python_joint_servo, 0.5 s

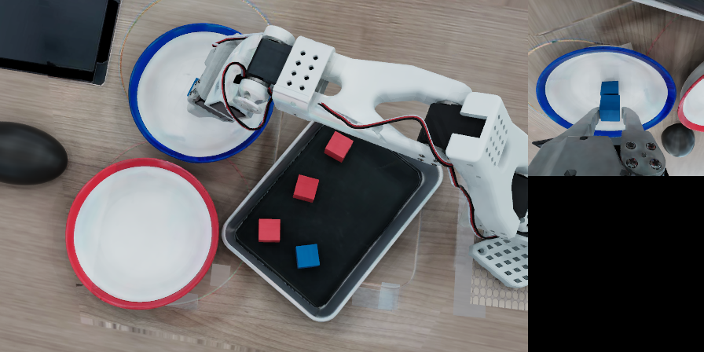R joints 12 33 -23 55 90, 309 -63 48, 41 -10 -91, 26 97 1, 19. Camera 211 122 666, 4 -19 -98, -98 -19 0
arm.servo_j([0.211, 0.572, -0.405, 0.963, 1.572])
arm.gripper.move(0.019)

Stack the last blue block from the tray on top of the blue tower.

arm.servo_j([0.212, 0.511, -0.517, 1.125, 1.570])
arm.gripper.move(0.034)
